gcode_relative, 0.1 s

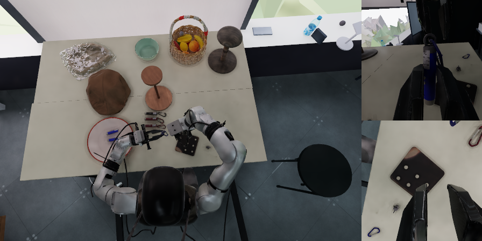R 273 -59 157, -11 29 -95, 92 38 1, 21. L 268 36 141, 25 -97 6, -96 -25 -10, 12. Camera 62 -43 989, 30 -1 -95, -1 -100 1

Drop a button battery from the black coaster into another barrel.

T1 G91 G1 X-1.2 Y-10.2 Z-14.5 A1.6 B0.7 C-3.2 S21.6
T2 G91 G1 X3.2 Y-0.8 Z-6.0 A6.1 B-0.8 C1.1 S0.0
